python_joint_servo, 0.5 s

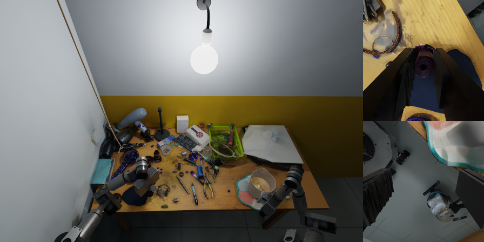R joints 130 -46 -70 -112 81 148 10, 281 -448 115, 0 1 -100, 66 -75 0, 72. L joints 23 87 -60 -87 -61 122 50, 380 182 59, -8 -5 -100, -79 62 3, 19. Camera -89 16 1133, 70 -1 -71, 1 -100 2
right.servo_j([2.270, -0.811, -1.225, -1.950, 1.420, 2.582, 0.175])
right.gripper.move(0.072)
left.servo_j([0.402, 1.511, -1.047, -1.526, -1.064, 2.131, 0.868])
left.gripper.move(0.019)

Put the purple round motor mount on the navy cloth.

left.servo_j([0.518, 1.435, -1.094, -1.769, -1.087, 2.224, 1.003])
left.gripper.move(0.008)
